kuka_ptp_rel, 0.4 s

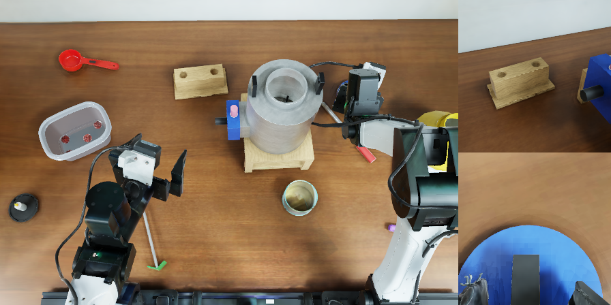R joints 2 121 62 14 17 16, 509 -278 34, 70 -26 -67, -35 -94 0, 37. L joints -8 43 14 15 10 5, 296 176 202, 92 -31 -25, -32 -95 0, 95. Camera 30 33 898, 35 1 -94, 1 -100 -1

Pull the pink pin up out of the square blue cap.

R: PTP_REL {A1 0.55, A2 -4.52, A3 -2.83, A4 -0.72, A5 0.12, A6 0.28}
R: GRIP(37.6)
L: PTP_REL {A1 1.90, A2 31.03, A3 11.90, A4 14.65, A5 23.03, A6 6.81}
L: GRIP(34.3)
